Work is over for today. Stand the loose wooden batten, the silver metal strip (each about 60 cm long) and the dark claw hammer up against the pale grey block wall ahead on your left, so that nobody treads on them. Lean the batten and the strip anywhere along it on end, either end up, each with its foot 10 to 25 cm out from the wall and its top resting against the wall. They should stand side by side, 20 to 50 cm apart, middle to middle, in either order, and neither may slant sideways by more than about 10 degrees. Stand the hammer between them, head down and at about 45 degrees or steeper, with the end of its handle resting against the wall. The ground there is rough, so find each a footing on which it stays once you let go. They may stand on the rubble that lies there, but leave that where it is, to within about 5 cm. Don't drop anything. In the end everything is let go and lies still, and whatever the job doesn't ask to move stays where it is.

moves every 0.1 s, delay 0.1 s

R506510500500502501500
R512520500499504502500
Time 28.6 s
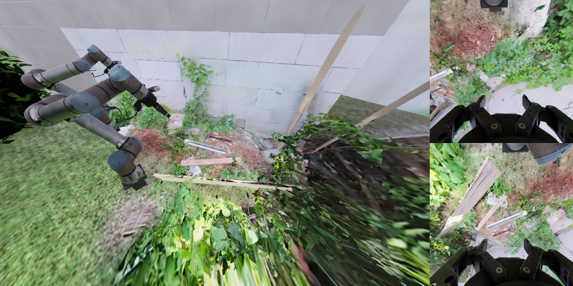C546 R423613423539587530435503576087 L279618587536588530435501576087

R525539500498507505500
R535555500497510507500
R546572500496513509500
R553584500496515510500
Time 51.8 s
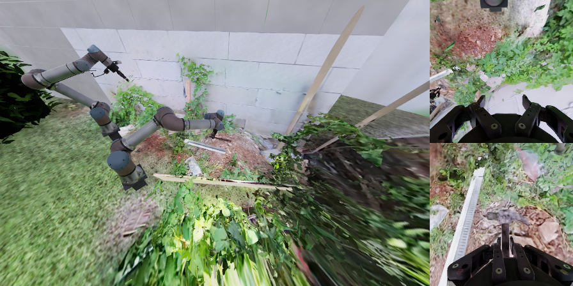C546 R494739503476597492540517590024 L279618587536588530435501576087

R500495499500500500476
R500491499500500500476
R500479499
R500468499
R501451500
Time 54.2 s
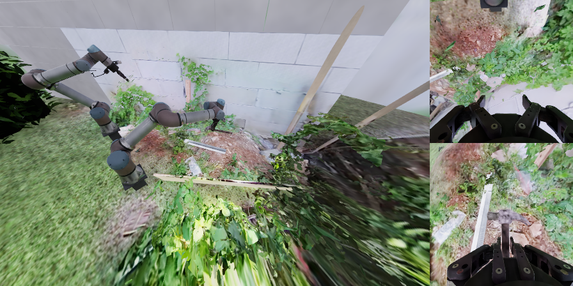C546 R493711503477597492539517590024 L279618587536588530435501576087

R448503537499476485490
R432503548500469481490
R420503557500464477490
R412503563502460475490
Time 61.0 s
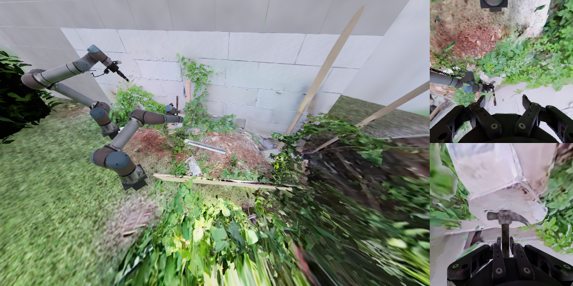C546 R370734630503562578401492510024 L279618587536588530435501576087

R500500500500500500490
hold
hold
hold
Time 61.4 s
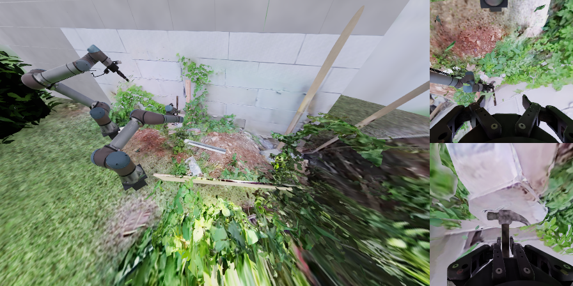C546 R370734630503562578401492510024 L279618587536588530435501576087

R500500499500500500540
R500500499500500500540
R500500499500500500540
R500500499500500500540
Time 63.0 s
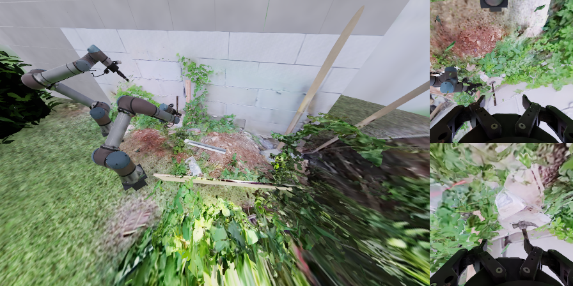C546 R387722588526574563413490548087 L279618587536588530435501576087

R561499400488539510500
R561499400489539511500
R561499400490539512500
R560499400491539513500
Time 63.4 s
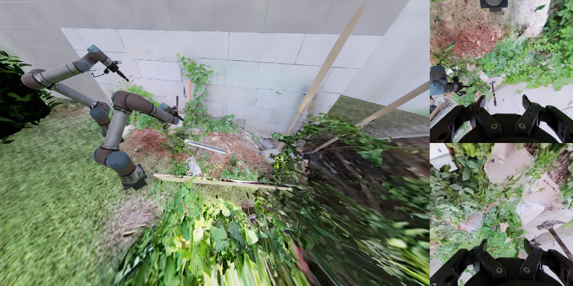C546 R402722564536582545434489574087 L279618587536588530435501576087

R560499400492539514500
R560500400493539515500
R559500400494539515500
R559500400495539516500
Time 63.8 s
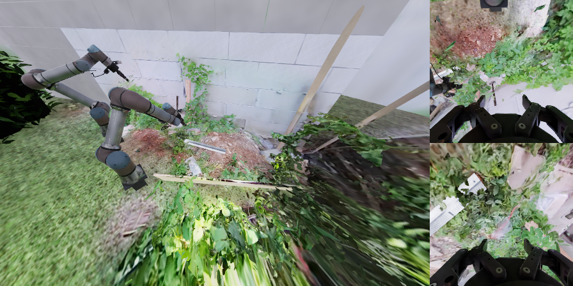C546 R417721540538588527462488592087 L279618587536588530435501576087

R558499400497539516500
R558499401498539516500
R558499401500539516500
R558499402501539516500
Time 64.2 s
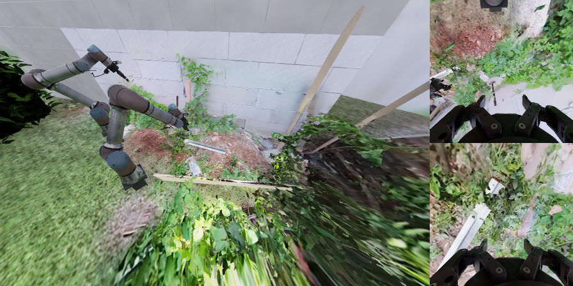C546 R431721517533594513495487599087 L279618587536588530435501576087

R554499408502536515500
R550500414503534515500
R542500426503529512500
R536500437503525511500
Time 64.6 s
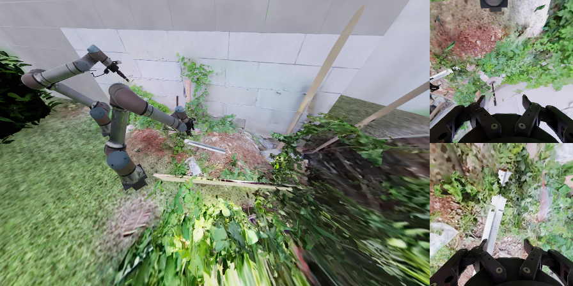C546 R444720495524597507526487596087 L279618587536588530435501576087

R527500452502519508500
R520500463501515506500
R513500476501510504500
R507501485500506503500
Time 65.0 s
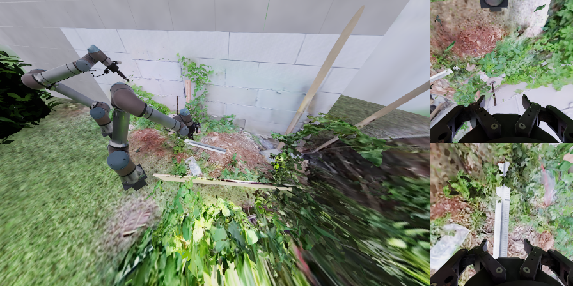C546 R451720484519598505542487590087 L279618587536588530435501576087

R504501492500503502500
R501501496
R500501498
hold
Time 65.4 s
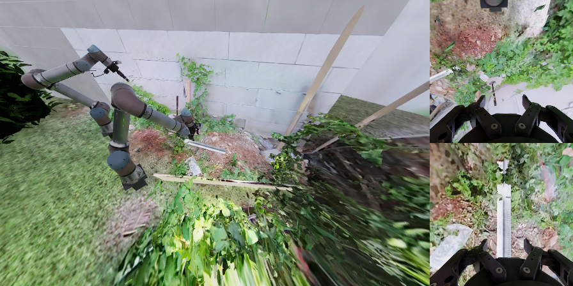C546 R452720482518598505544488589087 L279618587536588530435501576087

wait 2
R502510501
R503520501
R506540502
R508557503
R509564503
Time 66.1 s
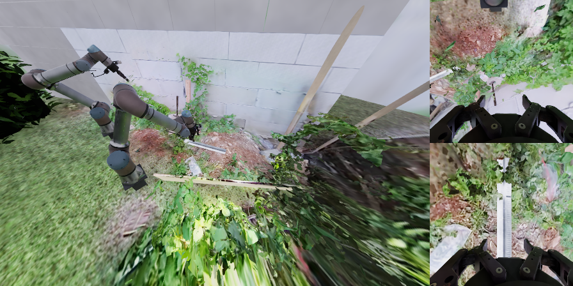C546 R453726482517598505544488589087 L279618587536588530435501576087

R510566504
R509557503
R507548502
R505536502
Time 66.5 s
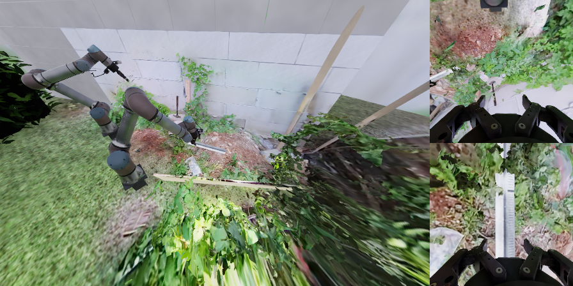C546 R455741483517598505544488589087 L279618587536588530435501576087

R504527501
R503518501
R502511500
R501507500
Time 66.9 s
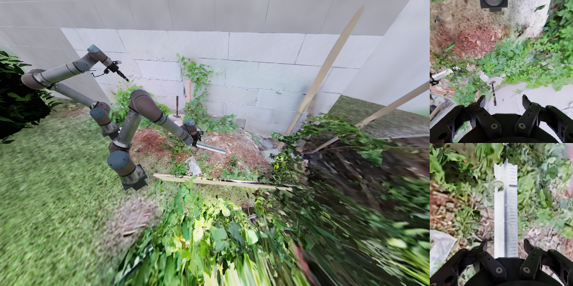C546 R456746483517598505544488589087 L279618587536588530435501576087

R500504500
R500503500
R500502500
hold
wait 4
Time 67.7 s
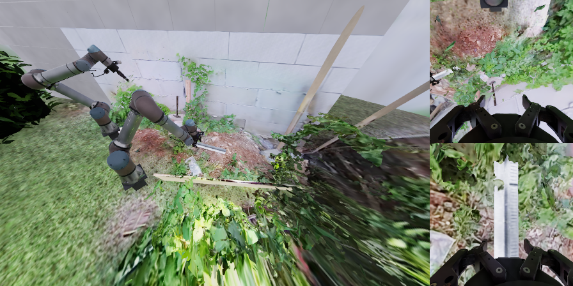C546 R456747483517598505544488589087 L279618587536588530435501576087

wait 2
R500500500500500499460
R500500500500500499460
R499500500500500499460
hold
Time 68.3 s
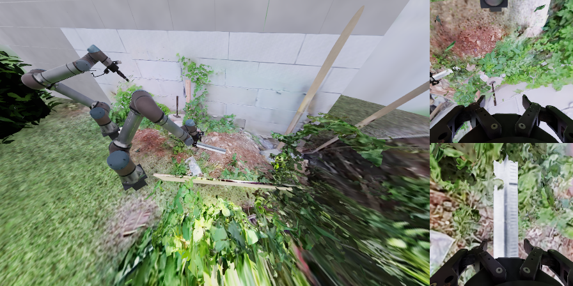C546 R456747483518598505544488589072 L279618587536588530435501576087

R498501500500500500460
R499501500500500500460
R499502500500500501460
R499502500500500501460
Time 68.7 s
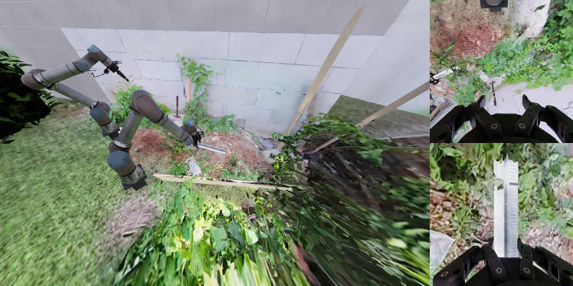C546 R456747483518598505544487589057 L279618587536588530435501576087

R499497500
R499493500
R499481500
R499470500
R500454500
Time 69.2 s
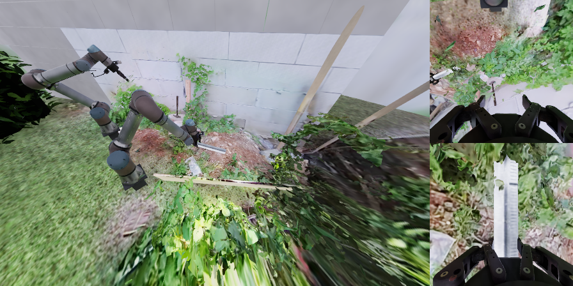C546 R456745483517598505544488589057 L279618587536588530435501576087

R499443500
R499438499
R499436499
R499444499
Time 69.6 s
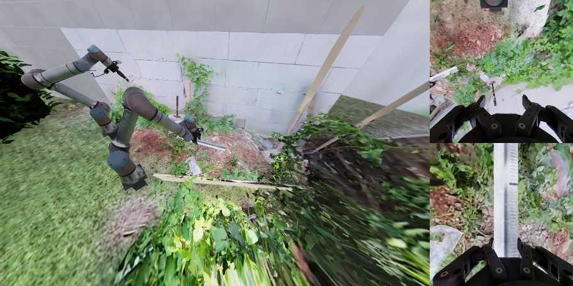C546 R456732483517598505544488589057 L279618587536588530435501576087

R500451500
R500466500
R500478500
R500487500
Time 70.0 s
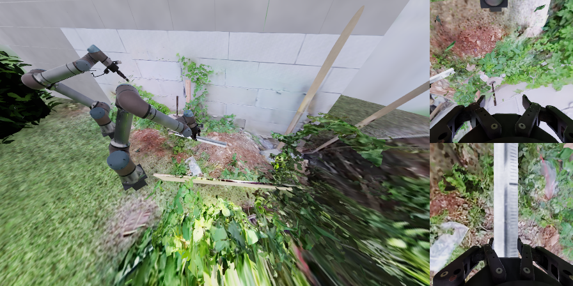C546 R456722483517598505544488589057 L279618587536588530435501576087

R500493500
R500495501
R500497501
hold
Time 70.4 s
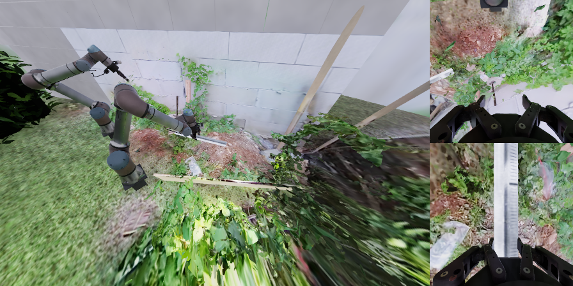C546 R456720483517598505544488589057 L279618587536588530435501576087

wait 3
R494494507500497499490
R487487514500495498490
R475474528499490497490
R464464538498487496490
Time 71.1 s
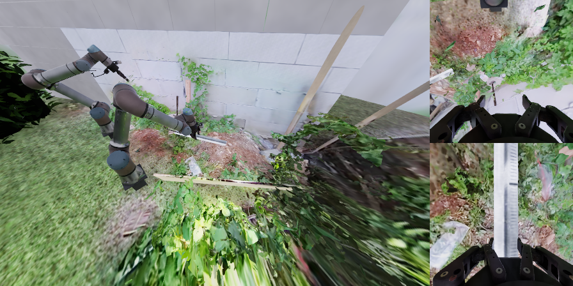C546 R454718486518598505542487590057 L279618587536588530435501576087

R452452551498483495490
R444444559498480494490
R437439566498478493490
R434436569498476493490
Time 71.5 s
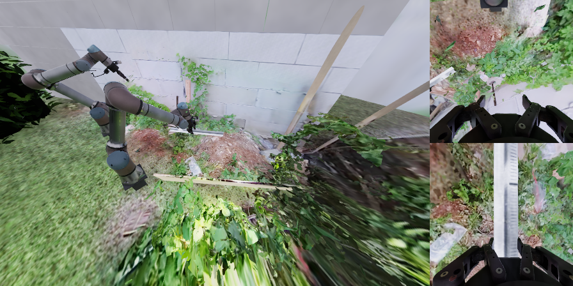C546 R443707498521597507528487595057 L279618587536588530435501576087

R431437572498475492490
R430438574498475491490
R428440575498475490490
R427442576499474489490
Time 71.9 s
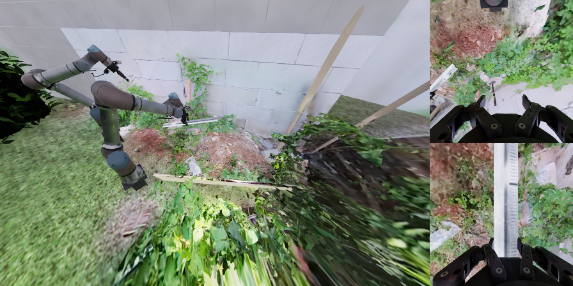C546 R426692516526596510507488599057 L279618587536588530435501576087

R426445577499474488490
R426447578500474487490
R424452580501474486490
R423459582502473485490
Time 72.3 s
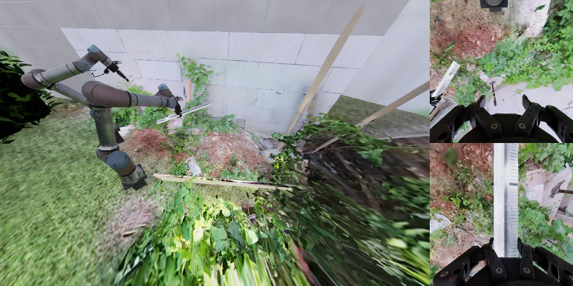C546 R409678535533593516484488598057 L279618587536588530435501576087

R422465583503473484490
R421469585504472482490
R420475586506472481490
R419479587507472480490
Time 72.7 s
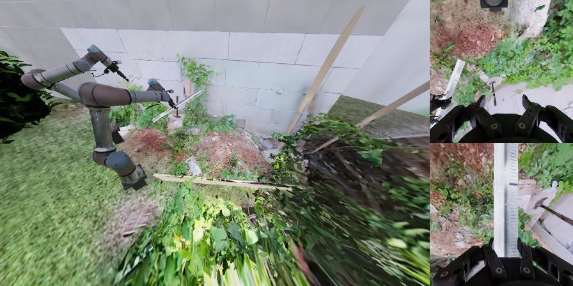C546 R390669555541587528461490591057 L279618587536588530435501576087

R418486588509473479490
R417492588511473479490
R417499589514473478490
R417504588515473478490
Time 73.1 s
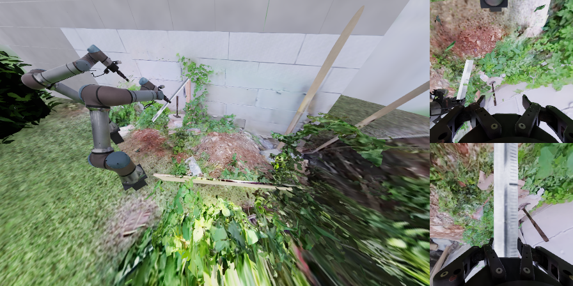C546 R371665577547577544439491579057 L279618587536588530435501576087

R417510588517473478490
R417514587519473479490
R417519587521473479490
R417523586523473480490
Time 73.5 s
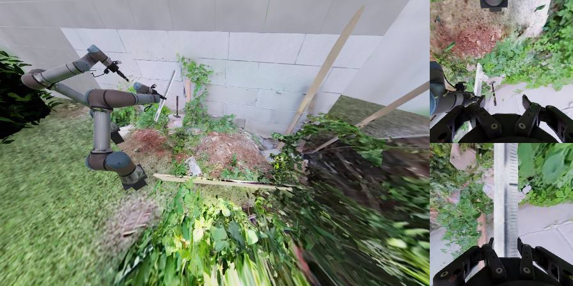C546 R351667599546560565421494561057 L279618587536588530435501576087

R418527585525474481490
R419531585525474482490
R428538580523477485490
R437544575520479487490
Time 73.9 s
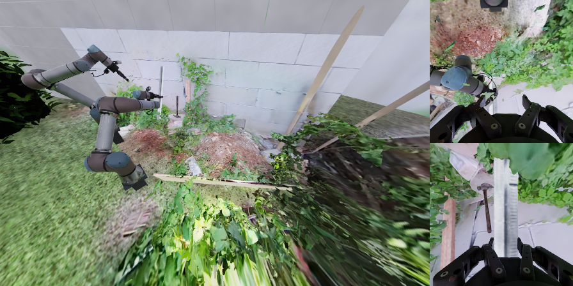C546 R332673620537538585409496542057 L279618587536588530435501576087

R456550562514485491490
R473554550508489494490
R487552537504494496490
R496548529501497498490
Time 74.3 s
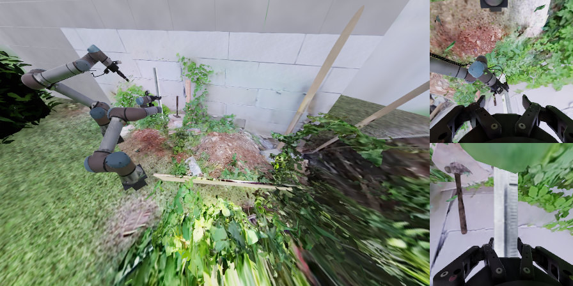C546 R322684635528525592404499530057 L279618587536588530435501576087

R501540521
R503533515498499500490
R504523509
R503516505
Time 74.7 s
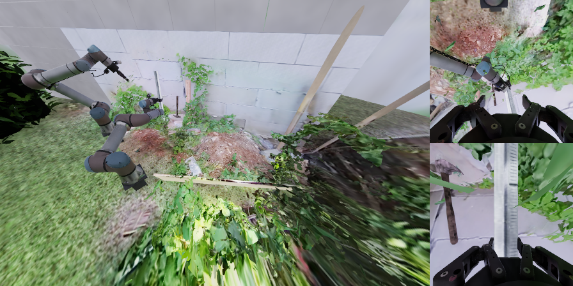C546 R322693640527525593404499528057 L279618587536588530435501576087

R502510503
R502507501
R502505501
R501505500
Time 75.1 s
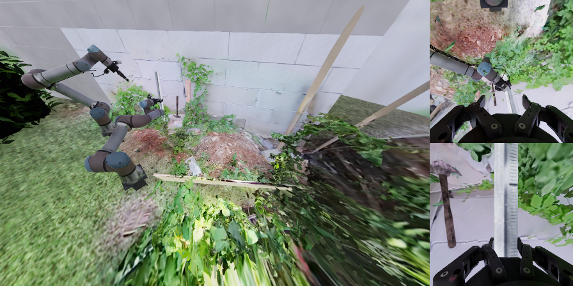C546 R322694641527526593404500528057 L279618587536588530435501576087

R501505500
R501505500
R501504500
R501504500
R501504500
R501504500
R501504500
R501504499
R501503499
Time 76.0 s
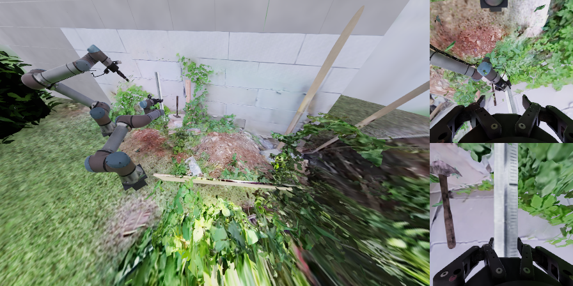C546 R322695641527526593404500528057 L279618587536588530435501576087

R501502499
R501502500
hold
hold
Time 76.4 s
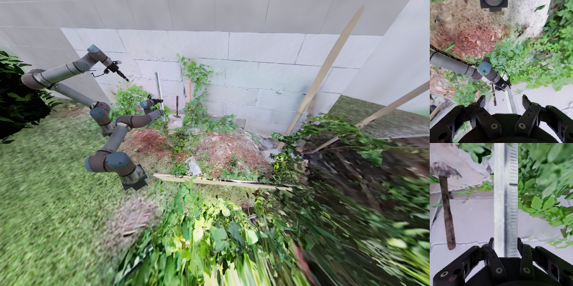C546 R322695641527527593404500528057 L279618587536588530435501576087

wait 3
R501501500
hold
R501502501
R500503501
R500503501
R500504501
R500504501
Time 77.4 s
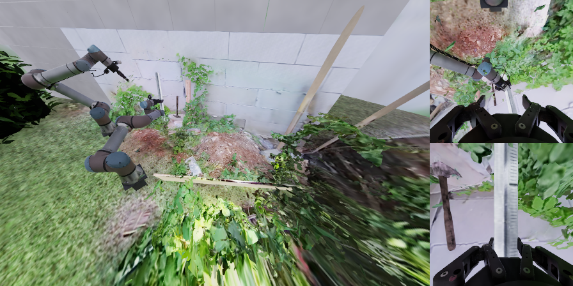C546 R322696641527527593404500528057 L279618587536588530435501576087

R500504502
R500504502499500500490
R500503502
R500503501
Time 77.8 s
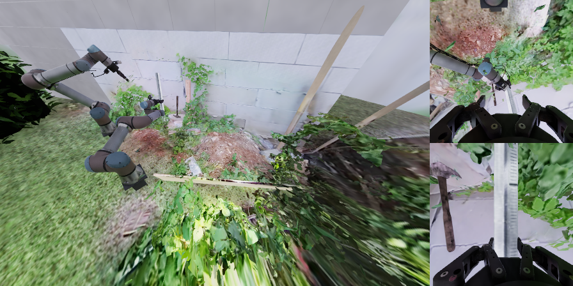C546 R322697642527527592404500528057 L279618587536588530435501576087

R500504501
R500504500
R500504500
R500504500
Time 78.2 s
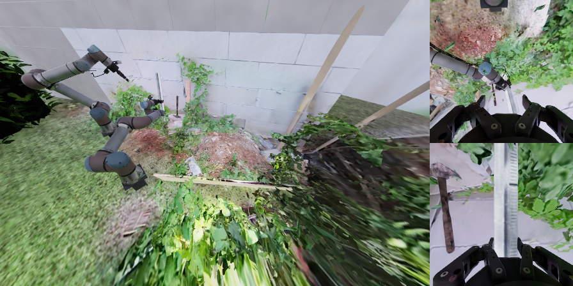C546 R322698642527527592404500528057 L279618587536588530435501576087

R500504500
R500504500
R500504500
R500504500
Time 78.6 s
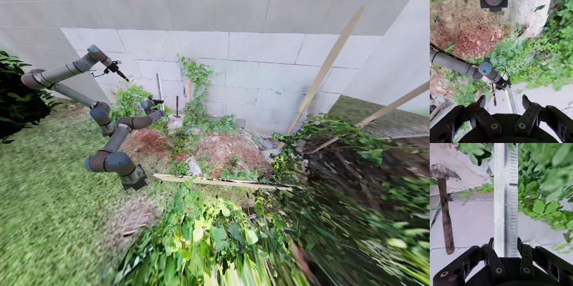C546 R322699642527527592404500528057 L279618587536588530435501576087

R500503500
R500504500
R500505500
R500500500
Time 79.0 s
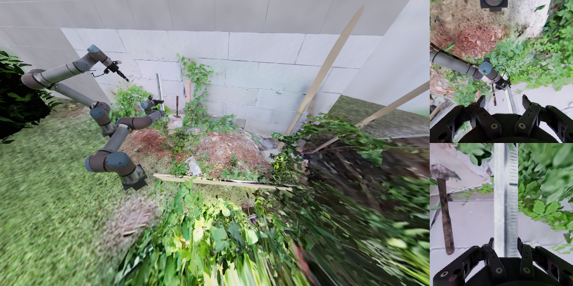C546 R323699642527527592404500528057 L279618587536588530435501576087

hold
hold
hold
R500500500500500500530
R500500500500500500530
